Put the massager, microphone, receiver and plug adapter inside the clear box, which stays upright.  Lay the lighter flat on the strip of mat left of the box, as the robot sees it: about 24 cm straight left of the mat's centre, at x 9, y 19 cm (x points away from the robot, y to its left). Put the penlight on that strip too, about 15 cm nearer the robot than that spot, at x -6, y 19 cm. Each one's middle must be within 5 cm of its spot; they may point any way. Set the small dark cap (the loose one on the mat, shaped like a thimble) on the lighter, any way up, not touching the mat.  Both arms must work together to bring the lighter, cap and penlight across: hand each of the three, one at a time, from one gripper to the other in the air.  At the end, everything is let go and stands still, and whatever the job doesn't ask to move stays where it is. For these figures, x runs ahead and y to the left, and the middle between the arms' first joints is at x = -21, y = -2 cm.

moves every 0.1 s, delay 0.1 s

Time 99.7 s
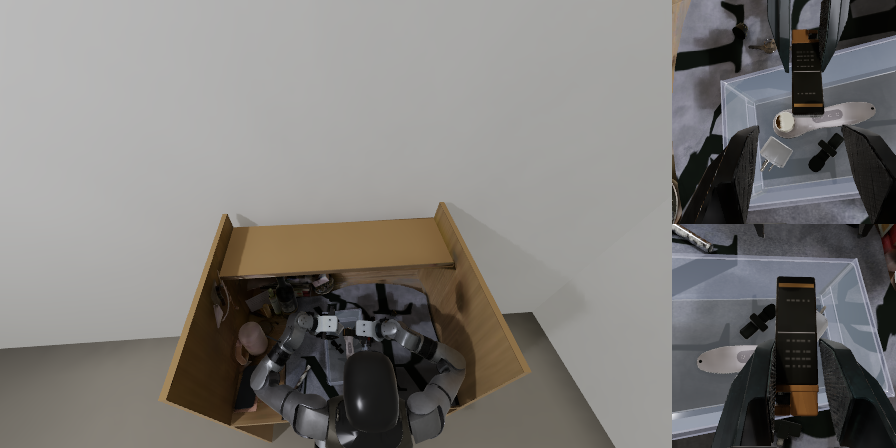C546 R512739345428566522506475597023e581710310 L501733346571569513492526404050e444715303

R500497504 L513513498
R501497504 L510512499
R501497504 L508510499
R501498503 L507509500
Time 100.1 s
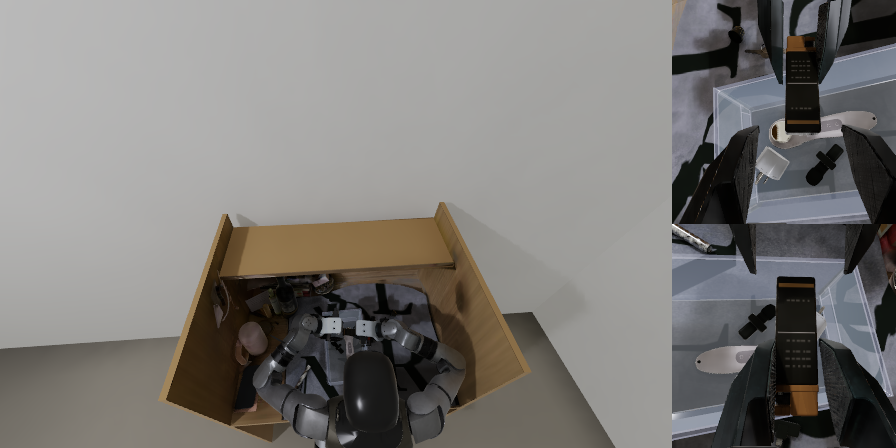C546 R512739345428566522506474596023e581710310 L505736345571569512493525403050e445717304

R501498503 L506508499
R501498503 L505507500499499500500
R501498503 L505506499
R501498503 L505506499
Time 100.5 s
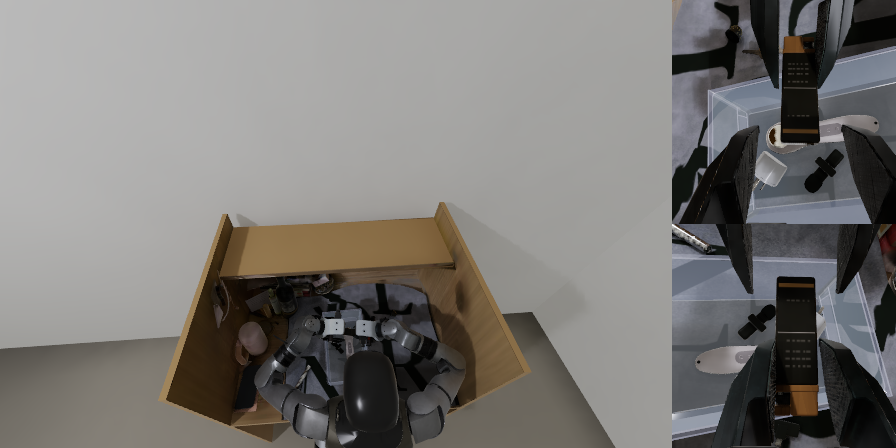C546 R512739345428566522506474596023e581710310 L506738345571569513494524403050e446718304

R501498503 L505506499
R501498503 L504505500
R500499502 L502504500499500501460
L501502500500500501460
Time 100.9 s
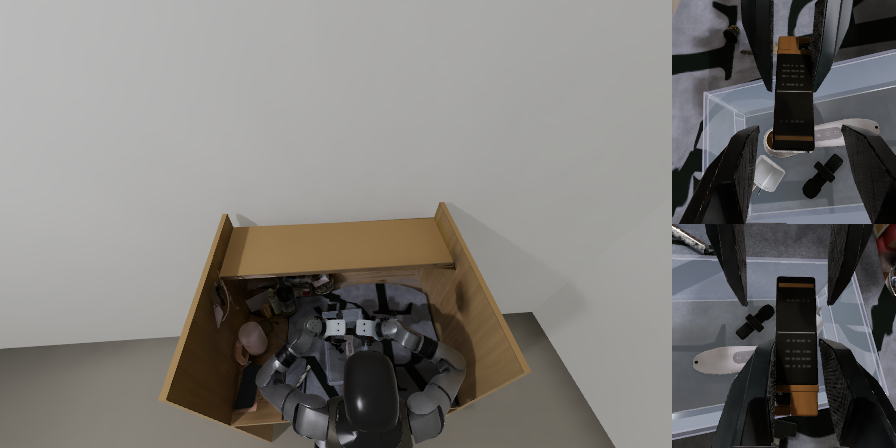C546 R512738345428566522506474596023e581710310 L507739345571569514494525403030e446718304

L501502500500500501464
R501499503 L501502498499501500477
R501500503 L502502498498501500477
R501500503 L502502498498501500477
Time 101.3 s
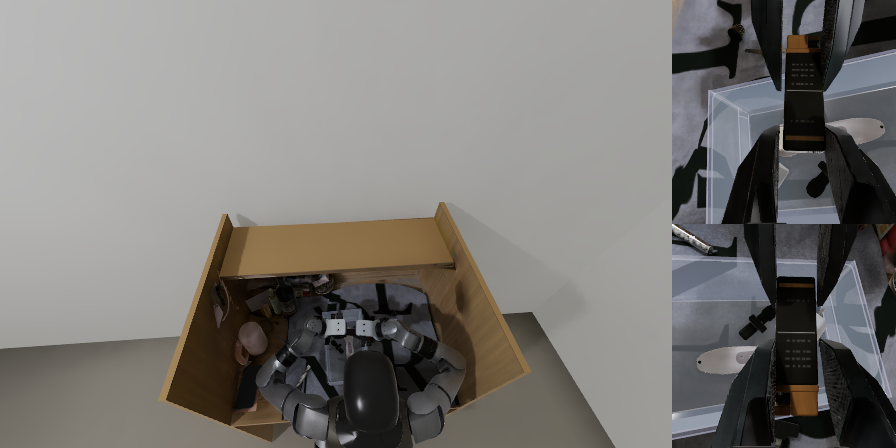C546 R512739345428566522506474597023e581710310 L507739346571569514495525403024e446718304

R501499503 L501502498
R501499503 L501502498
R501500503 L501502498
R501500503 L501502498
R501500503 L501502498
R501500503 L501502498
R501500503 L501502498
R501499502 L501502498
R500499502 L501502498
R500499502 L501501498
R500499503
R500499503
R500499502
R500498502
R500498502
R500498503
R500498503
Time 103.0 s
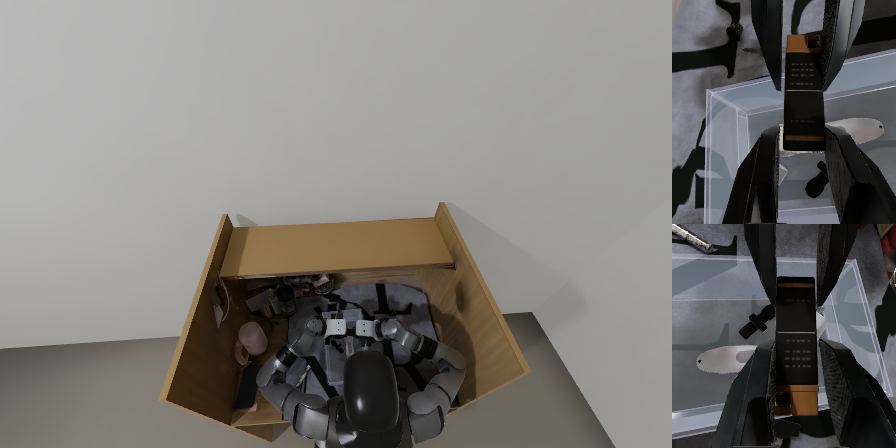C546 R512739345428566522506475597023e581710310 L507739346570570514495524403024e446718304

R500498503
R500498502
R500498502
R500498502501501501524
R500498503501501501524
R500499502501500501519
L500499503
R499500497 L500499503
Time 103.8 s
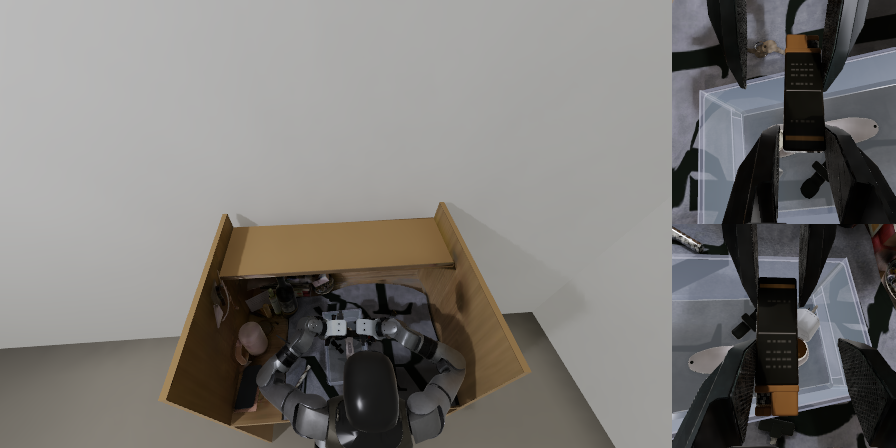C546 R512738347429566525508473596047e581710310 L507740345570570512494523403024e446719304

R499500496 L500499502
R499500496 L500499502
R508494494498505500500 L493504504500494499490
R517488492497511500500 L486509505498488499490
R523492491495517501500 L475512505497482498490
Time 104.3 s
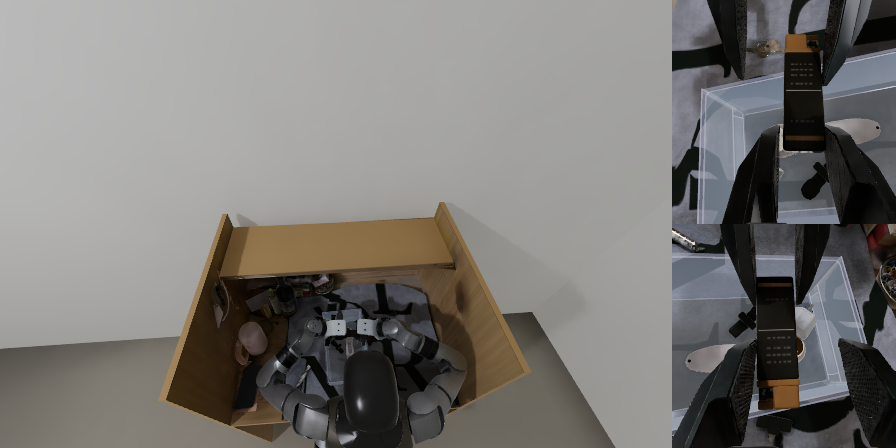C546 R517736347432565533518471594047e584710307 L505743344570570514500519402023e445720301

R523501489494519502500 L468510508498477498490
R519514489493520504500 L464505510500475496490
R516521492495520505500 L463502510501475495490
R513524498495520506500 L460500510502476495490
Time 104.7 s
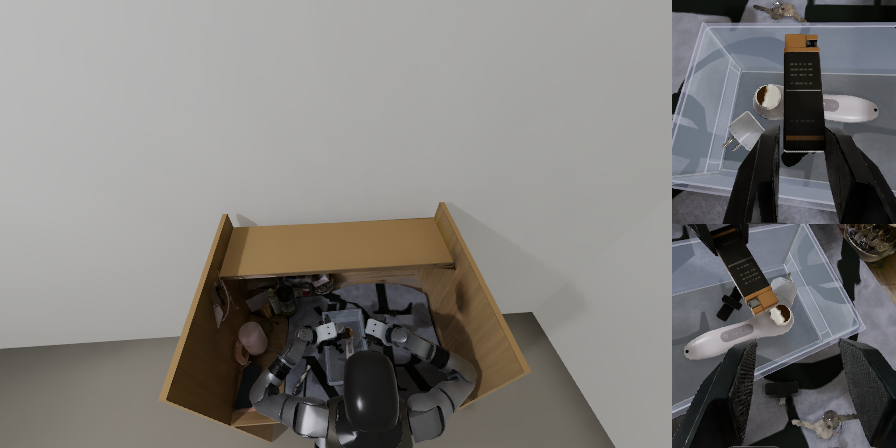C546 R524739346440565546541476588047e587713302 L495748344568568527525513404023e442722292

R510523502496519507500 L458497511503476496490
R510518507497519508500 L457496511503476496490
R511514510497520509500 L456495511503476496490
R510508514497520511500 L457499509502475496490
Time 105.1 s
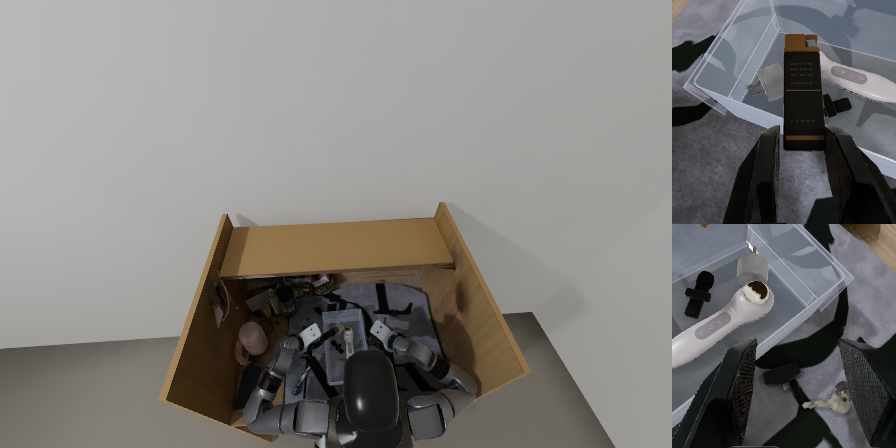C546 R530746350449561561565481573047e586720296 L482749346562565544551509414023e440724282

R510505515497519511500 L456503508502475496490
R511502517498519511500 L460515506500475497490
R512501517498519511500 L462524505499475498490
R512502516497519512500 L471536505497477500490e516520488
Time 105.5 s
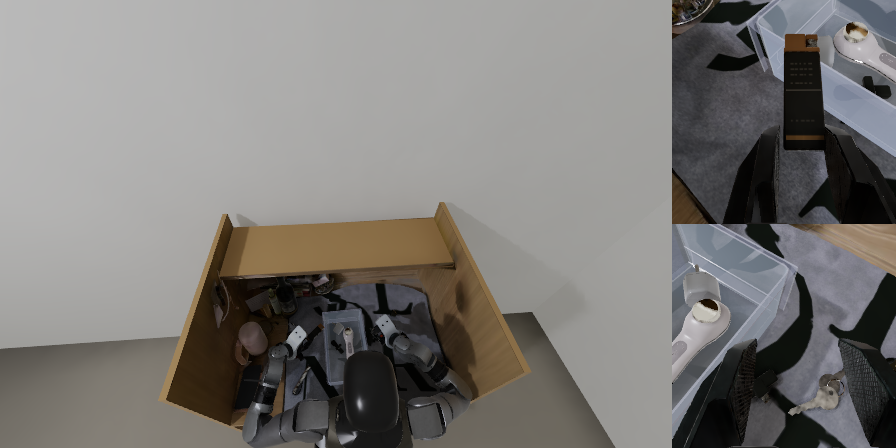C546 R535746358461556573584489553047e584726294 L470754347553562559573502432023e443727274

R512503515497519512500 L476545504496478501490e519522492
R511506514497519511500 L482545502495482503490
R512507514497519510500 L484539500494486504490
R512509513497519510500 L487528499495491504490
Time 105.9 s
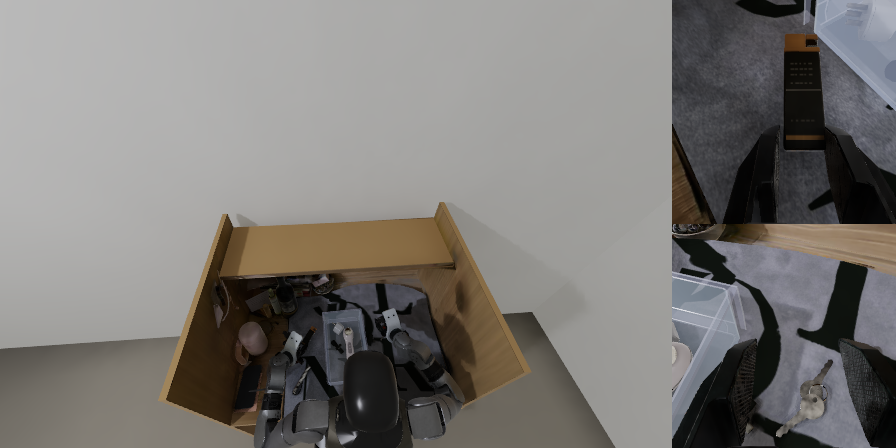C546 R543747366478552582597501525047e579731294 L464770347539566565587497451023e448734272

R512511512497519510500 L490518499497494503490
R511512511496519511500 L492510500499497503490
R512513512496519510500 L493506501500498503490
R511513512496519510500 L494504501500498503524
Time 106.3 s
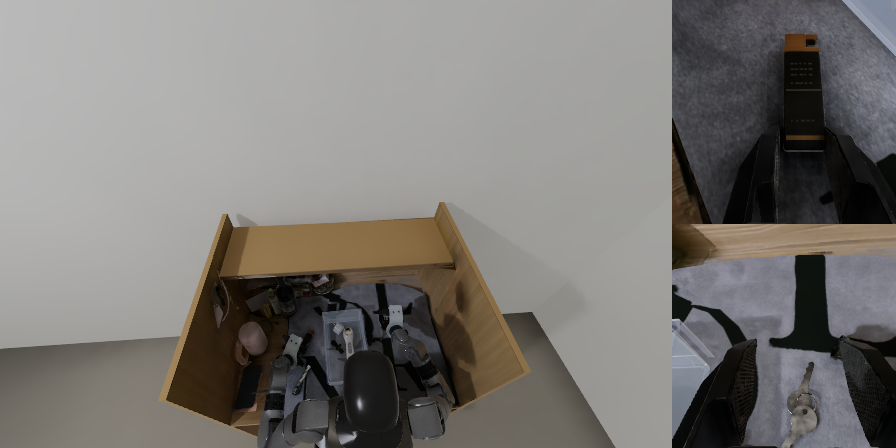C546 R549751370494554584599511500047e573734294 L463773347536567564589496454023e449735272

R509512512497519509500 L495502501500499503524
R511512511498519509500 L496486500504499504519
R512512510498519509500 L495472500508499505500
R511511509498516508500 L495464500511499506500
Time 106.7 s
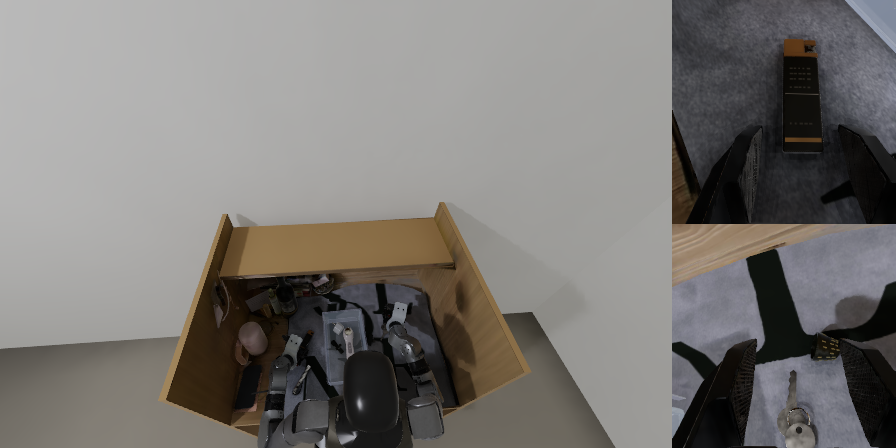C546 R555756374511558581594520472047e567737296 L463770347535566567589500454046e449735270

R509510507498513507500 L495465502511499505500
R505508505499509505500 L495478501506499504500
R501505503500506504500 L495489501503499503500
R496501502501501503500 L495497500500499503500
